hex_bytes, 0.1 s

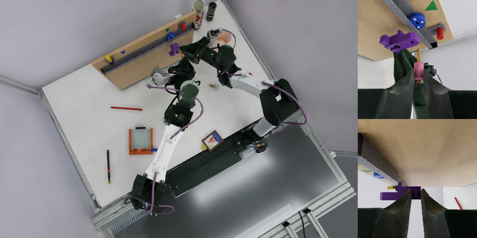R 17 731 392, -84 -1 54, -1 100 0, 14. L 19 663 309, -24 13 96, 43 -87 22, 14. Camera 958, 1 99 12, 100 -1 0

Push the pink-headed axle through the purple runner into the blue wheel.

800800800800800800FFF8008008007F77FB7F9FFF
